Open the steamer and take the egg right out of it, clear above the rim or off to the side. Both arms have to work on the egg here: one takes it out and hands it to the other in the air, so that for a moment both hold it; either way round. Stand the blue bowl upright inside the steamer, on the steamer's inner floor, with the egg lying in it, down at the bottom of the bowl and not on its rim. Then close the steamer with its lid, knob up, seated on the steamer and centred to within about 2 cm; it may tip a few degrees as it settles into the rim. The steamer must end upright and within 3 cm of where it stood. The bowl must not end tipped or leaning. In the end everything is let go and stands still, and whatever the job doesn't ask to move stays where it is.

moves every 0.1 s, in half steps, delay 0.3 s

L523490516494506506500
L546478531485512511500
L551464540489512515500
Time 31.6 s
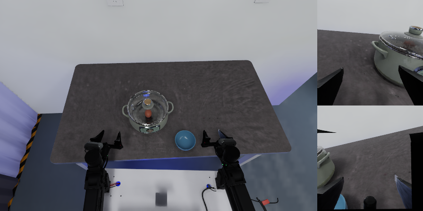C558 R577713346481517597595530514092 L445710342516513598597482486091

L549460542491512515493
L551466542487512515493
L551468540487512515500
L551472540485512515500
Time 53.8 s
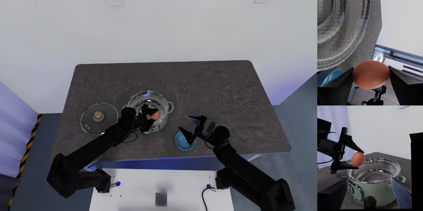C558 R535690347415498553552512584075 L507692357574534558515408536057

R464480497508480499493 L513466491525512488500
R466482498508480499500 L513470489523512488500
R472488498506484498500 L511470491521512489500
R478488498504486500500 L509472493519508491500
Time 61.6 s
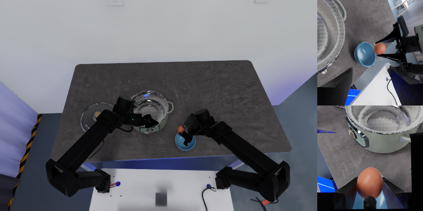C558 R539709340444578528552507585041 L500687342576562517563435457059

R531528486484508471500 L493512491514518531500
R525522488486506475500 L493508491510514527500
R515512493491504485500 L494504496505508516500
R511508493493504489500 L494504496505508512500
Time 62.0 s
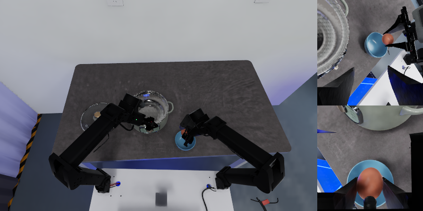C558 R545715338464591521557504582041 L499688341564576514568453444053

R511508493495504490500 L494504496505508512500
R513510493493504489500 L496502496505508514500
R513510493493504489500 L496502496505508514500
R513510493493504489500 L496504496505508512500
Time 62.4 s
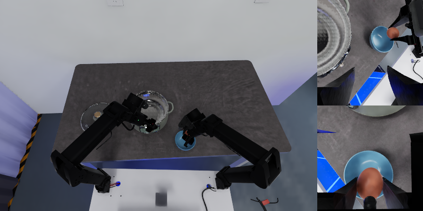C558 R548717337473595517559502581041 L499688341558581513569461439053

R513510493493504487500 L494504496505508512500
R508506495495502492500 L496502496503504510500
R504502494 L496500498502502506500
R502500496
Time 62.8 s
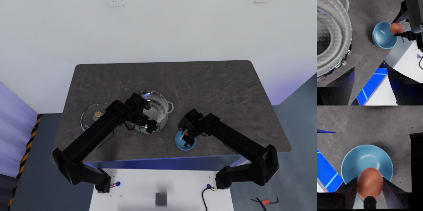C558 R550719336481597514561501579041 L498689341552584513569468435053

hold
hold
hold
hold
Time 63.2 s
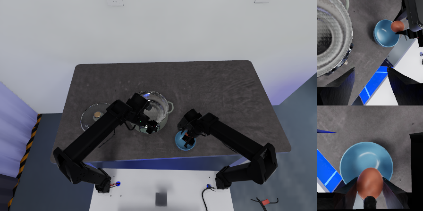C558 R551719336482598513561500579041 L498689340551585513569470434053

hold
hold
hold
R492528499
R488552499
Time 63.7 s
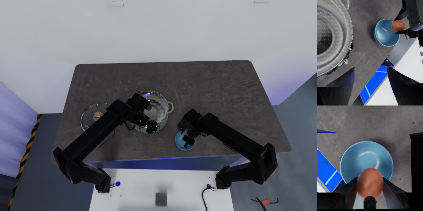C558 R551719336483598513561500579041 L498689340550585513569470434053

R488554499
R488544505
R489538507
R492536505
R494522504
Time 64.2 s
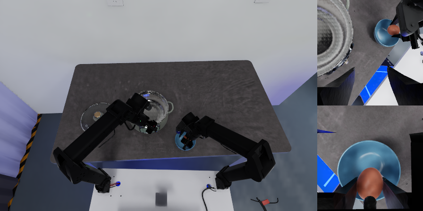C558 R549728335483598512561501579041 L498689340550586513569470434053

R494518504
R496520504
R496522502
R496518502
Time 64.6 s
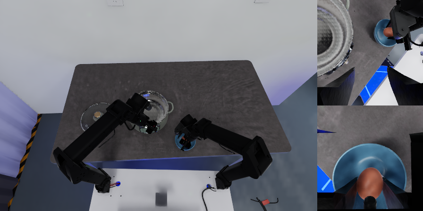C558 R548732336482598513561501579041 L498689340550586513569470434053

R496518504
R498518504
R498516502
R500508502
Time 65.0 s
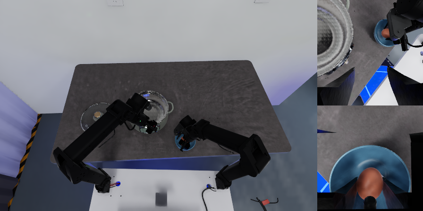C558 R548736336482598513561501579041 L498689340550586513569470434053

R500504502
hold
hold
hold
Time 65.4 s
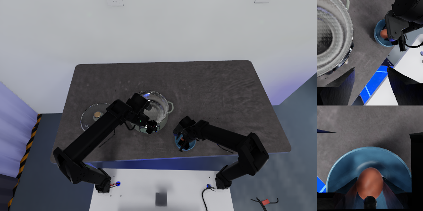C558 R547737336482598513561501579041 L498689340550586513569470434053

hold
hold
hold
hold
R500502500500500500514
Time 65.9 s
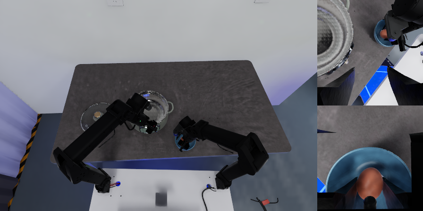C558 R547738336482598513561501579041 L498689340550586513569470434053

R500500500500500500514
R500500500500500500509
hold
hold
hold
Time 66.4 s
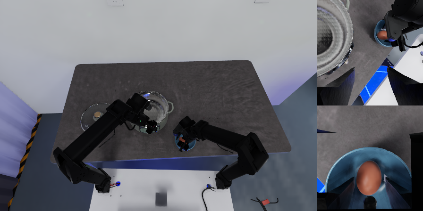C558 R547738336482598513561501579054 L498689340550586513569470434053

R506470496
R514442495
R517422493
R513452491
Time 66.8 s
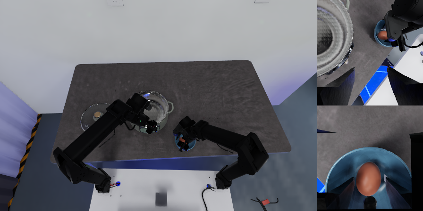C558 R548737336482598513561501579054 L498689340550586514569470434053

R528464494500508500500 L525516492504504506494
R546464499502516502500 L549530485505508514494
R552458502504520502500 L559538484507508517500
R558470502504522502500 L559536486507506517500
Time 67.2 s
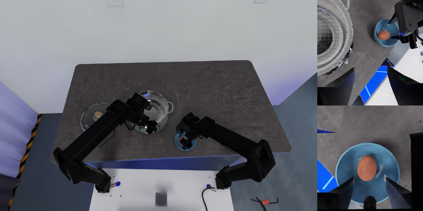C558 R551726336482597514563500578054 L499689340549586514569472433051

R568476507506526502500 L561534486509506515500
R568480509506524504500 L559534486507506515500
R566480509506522504500 L557534488507506515494
R566478507506522504500 L557534488509506517494
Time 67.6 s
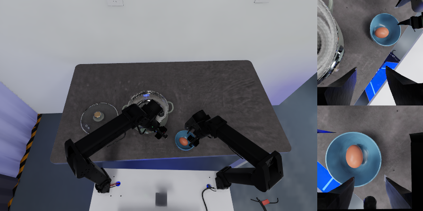C558 R562720338483596521575499567054 L511696336540591514566482427048

R568478507506522504500 L557536486509508517500
R542486503502512504500 L535522490505504510500
R542486503504510504500 L537524491505504510500
R554480508506516506500 L549530489507504515500
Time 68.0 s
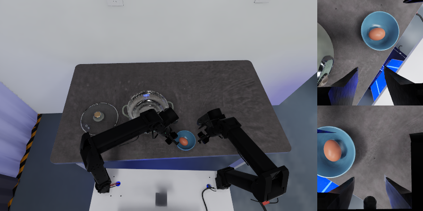C558 R575716340486595528585497553054 L522703333531594516562493422042

R561476510508520507500 L556540480507508519500
R555478510508520507500 L554540480507506519495
R553478510508522507500 L555538484507506519495
R549478510508522507500 L553538484507506519500
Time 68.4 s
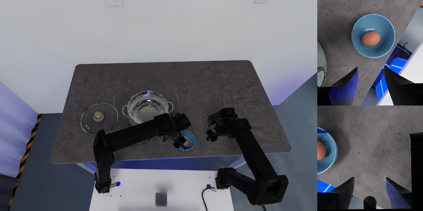C558 R584714341487594532590497544054 L530707332525595518559499419042

R551478512510522507500 L551540482507508521500
R553478512510522507500 L551540482507508519500
R551478512508520507500 L545540481507506519500
R529484510506512504500 L525526488505504514500
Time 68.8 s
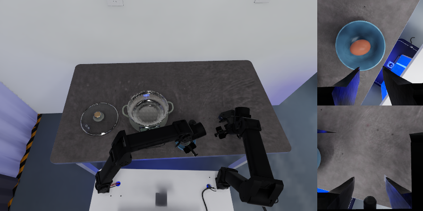C558 R597710343491592538597498526054 L543714328515597521553510416038

R524486508506510504500 L504512496503500508500
R526486508506510504500 L496504502
R525486510506510504500 L496504502
R519488509506506504500 L496504500
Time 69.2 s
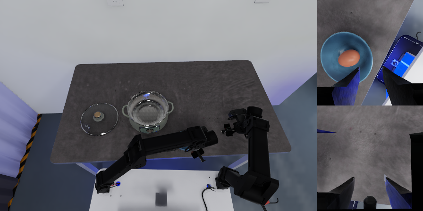C558 R605708345494591542599500515054 L550719326509597523548517414038

R516490507506504502500 L496504500
R512490507506504502500 L498504500
R511490509506504502500 L498504500
R511490509506504502500 L498504500
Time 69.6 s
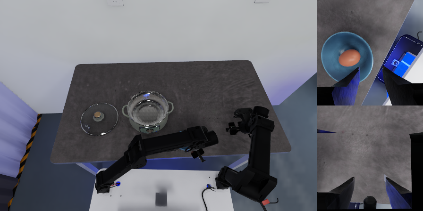C558 R610707346496590544600501508054 L549719326508597524548517414038

R511490509504504502500
R507490509
R502492506
R498494504
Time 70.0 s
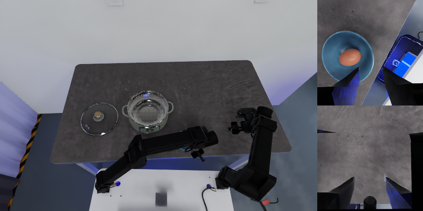C558 R612706346497589545600501504054 L549719326508597524549517415038

R496496504
R496496504
R496496504
R496496504
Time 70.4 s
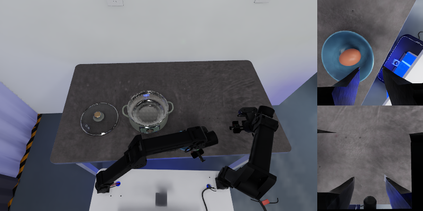C558 R613705347498589545600501504054 L549719326508597524549517415038

R496496502
hold
hold
hold
hold
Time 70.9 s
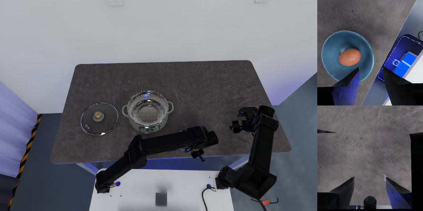C558 R613705347497589546600502504054 L549719326508597524549517415038

L504520502
L506538504
L506542506
L505532508
L507522511
L507520509
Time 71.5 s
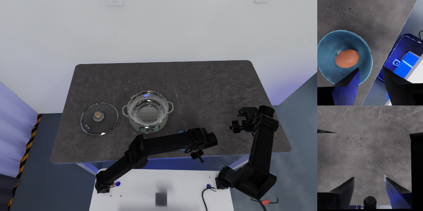C558 R613705347496589546600502504054 L549725326506597524549518415038

L504518506
L504516506
L504514506
L504514506
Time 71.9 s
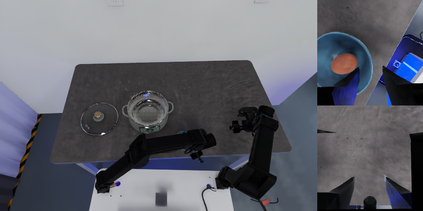C558 R613705347496589546600502504054 L550729327507597524549518415038

L502514506
L502508504498502500462
L502502504498502500462
L502500502498502498477
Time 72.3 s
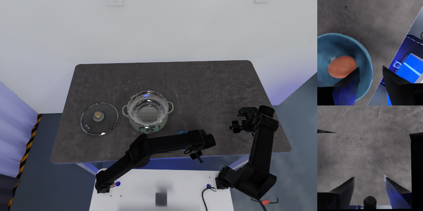C558 R613705347496589546600502504054 L550732328507597524549518415038

L502498500500500498495
L502498500500500498495
L502498500500500500495
hold
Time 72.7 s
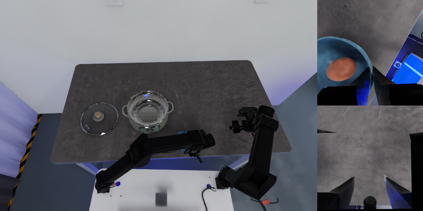C558 R613705347496589546600502504054 L550733328507597524549518414005

hold
hold
hold
L491456487
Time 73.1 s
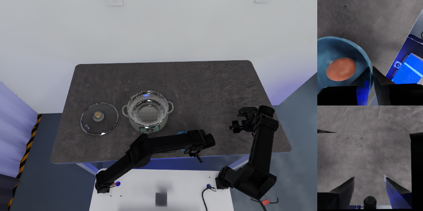C558 R613705347496589546600502504054 L550733328507597524549518414005

L480416474
L472386466
L472380466
L455394489
L441404512
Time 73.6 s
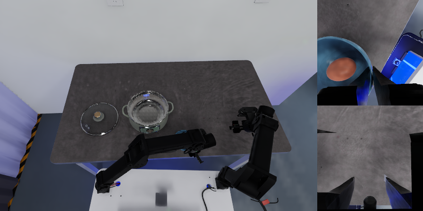C558 R613705347496589546600502504054 L548720325508597524548517414005

L437430538
L442454550500498502495
L446470554
L448472554
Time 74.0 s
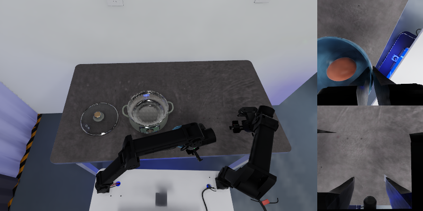C558 R613705347496589546600502504054 L541704324508597524549517415005

L448472552500500500495
L448472554
L448478554
L448482554
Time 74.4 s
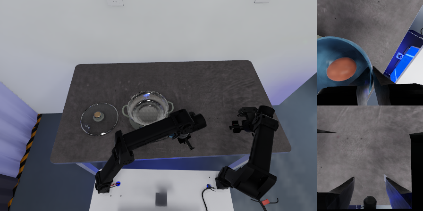C558 R613705347496589546600502504054 L531698335507597523551517416005

L448484554
L448488554500502500495
L448494556
L450496557500500498495
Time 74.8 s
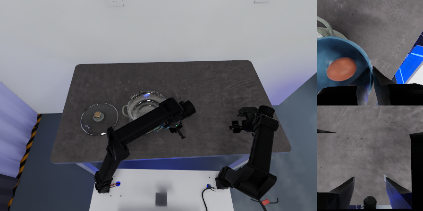C558 R613705347496589546600502504054 L521695346506597523552517416005

L452500557
L452502557
L452504555
L461524547502502498495
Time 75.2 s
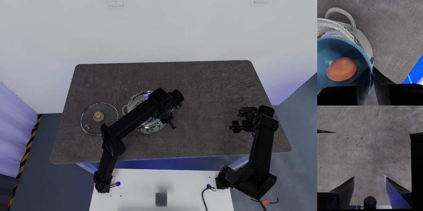C558 R613705347496589546600502504054 L510694358506597523553516417005

L469544538
L478550532
L486550523
L495544514504502496495
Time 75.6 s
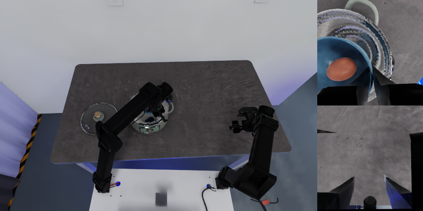C558 R613705347496589546600502504054 L502699367505597523553517417005

L501540508
L501530508
L499522508
L499516508
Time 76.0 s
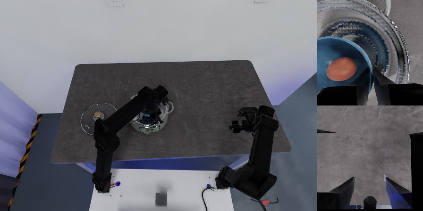C558 R613705347496589546600502504054 L498710370505597522553516417005

L502506506
L502504504
L502506502
L500510502
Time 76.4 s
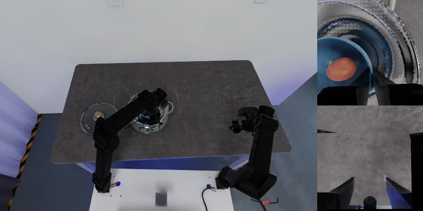C558 R613705347496589546600502504054 L498715371505597523553517417005

L500510504
L500510504
L502506504
hold
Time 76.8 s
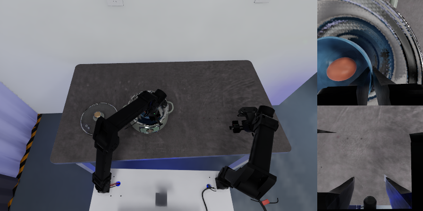C558 R613705347496589546600502504054 L497718371505597523553517417005

L502496502
hold
hold
L502496500
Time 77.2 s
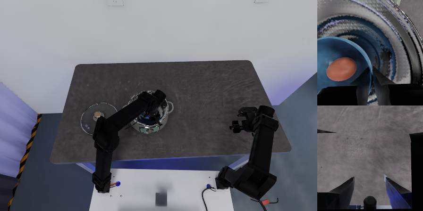C558 R613705347496589546600502504054 L497719371506597523553517417005

hold
hold
hold
hold
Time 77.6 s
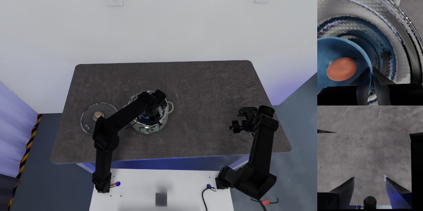C558 R613705347496589546600502504054 L497719371506597523553517417005

L500500500500500500517
L500500500500500500517
L500500500500500500513
hold
hold
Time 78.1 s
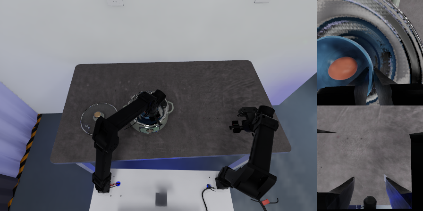C558 R613705347496589546600502504054 L498718371507597524553517417020

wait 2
L491456489
L482414477
L460410473506488494505
L440438474513476491505
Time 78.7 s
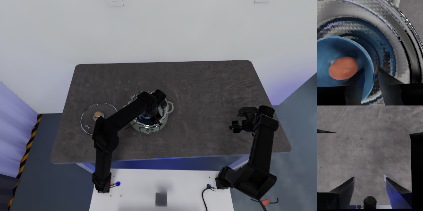C558 R613705347496589546600502504054 L497717371506597523553517417021

L425468481515468491509
L427476489517466489507
L446484494515474491500
L446484496515476491506
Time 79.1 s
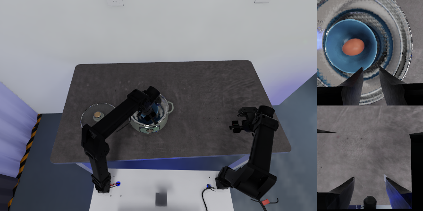C558 R613705347496589546600502504054 L487703365508595531562519424028

L436484493517474489505
L442484496515476491500
L442490498515476489506
L434498499515474489506
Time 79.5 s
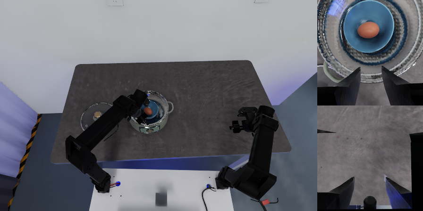C558 R613705347496589546600502504054 L477701363508592539573521435035

L436496499515476489500
L440500502517478489506
L436510503515476489506
L431510505515476489500
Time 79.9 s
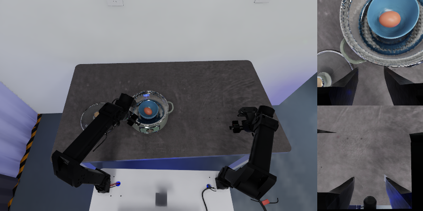C558 R613705347496589546600502504054 L462700361505587549584523451042

L437512508519474487506
L439514508523470486506
L437518512525466484509
L437518514525464484506
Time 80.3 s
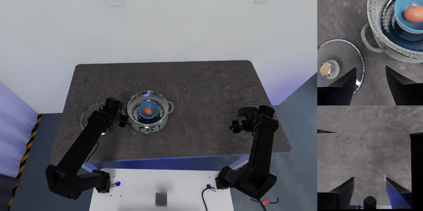C558 R613705347496589546600502504054 L450702360502583556591521465049

L437520516525466484509
L435520517525466486506
L459510515519478489500
L461510515517480489506
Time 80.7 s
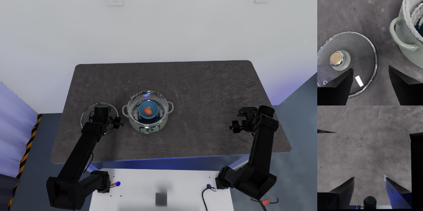C558 R613705347496589546600502504054 L436709360494574567598516492061

L455514515519480489506
L453518513517478491500
L463512513517482491506
L471508512513486493506
